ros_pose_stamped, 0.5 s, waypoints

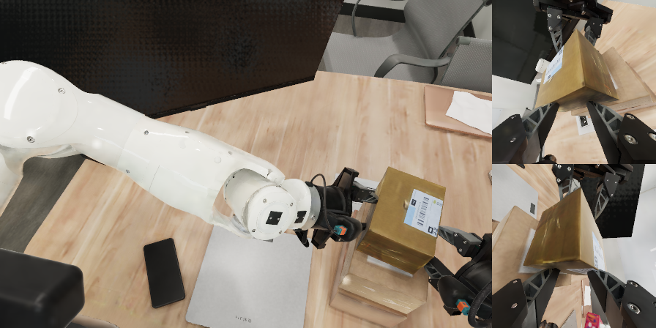R 345 -468 282, 78 44 -45, 53 -6 85, 45. L 372 -352 287, 36 -77 -52, -64 19 -74, 45. Camera 33 -205 839, 57 14 -81, 24 -97 0
right_pose: {position: {x: 0.3446, y: -0.4679, z: 0.2825}, orientation: {x: 0.539, y: 0.659, z: 0.489, w: 0.188}}
right_gripper: {position: 0.0450}
left_pose: {position: {x: 0.3716, y: -0.3521, z: 0.2869}, orientation: {x: 0.404, y: -0.772, z: 0.490, w: 0.020}}
left_gripper: {position: 0.0453}

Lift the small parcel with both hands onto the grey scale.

right_pose: {position: {x: 0.3398, y: -0.3931, z: 0.2855}, orientation: {x: 0.511, y: 0.679, z: 0.500, w: 0.168}}
right_gripper: {position: 0.0436}
left_pose: {position: {x: 0.3550, y: -0.2912, z: 0.2906}, orientation: {x: 0.440, y: -0.759, z: 0.479, w: -0.014}}
left_gripper: {position: 0.0451}
